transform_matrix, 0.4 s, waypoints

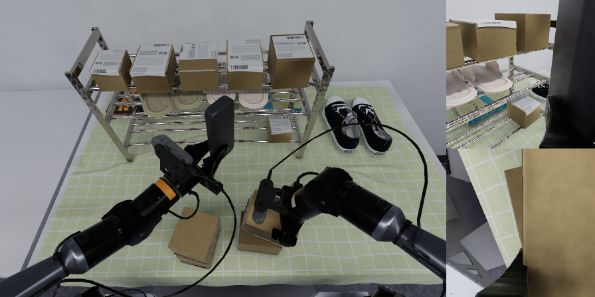R 192 -112 163, 8 19 -98, 95 -32 2, 80. L 293 33 336, 74 -68 -1, -68 -74 0, 24. Camera -5 7 749, 58 3 -82, 0 -100 -3
right matrix: 0.315 0.946 0.082 0.192 0.927 -0.325 0.186 -0.112 0.202 0.017 -0.979 0.163; gripper: 0.080
left matrix: 0.007 -0.677 0.736 0.293 -0.002 -0.736 -0.677 0.033 1.000 0.003 -0.007 0.336; gripper: 0.024

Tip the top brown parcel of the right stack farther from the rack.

right matrix: 0.498 0.807 0.317 0.215 0.775 -0.579 0.253 -0.160 0.388 0.120 -0.914 0.166; gripper: 0.078
left gripper: 0.000
